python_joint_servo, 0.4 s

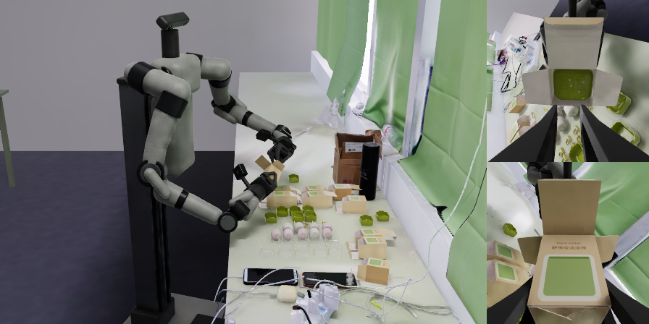R joints 14 26 -14 -89 -11 -70 -43, 388 -5 157, 17 97 17, 66 -24 71, 47. L joints 9 52 -11 -112 -6 -51 -52, 392 70 183, 4 -95 -32, -66 21 -72, 20. Torso joints 677. Base. Camera 847 -1666 844, -30 89 -34, 95 32 0
right.servo_j([0.250, 0.447, -0.238, -1.553, -0.194, -1.224, -0.752])
right.gripper.move(0.047)
left.servo_j([0.165, 0.911, -0.184, -1.961, -0.104, -0.884, -0.916])
left.gripper.move(0.020)
torso.move(0.677)
base.move(0.000, 0.000, 0.000)

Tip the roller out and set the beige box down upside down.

right.servo_j([0.141, 0.654, -0.420, -1.563, 0.040, -1.076, -0.901])
right.gripper.move(0.002)
left.servo_j([0.370, 1.024, -0.162, -2.179, -0.068, -0.585, -0.780])
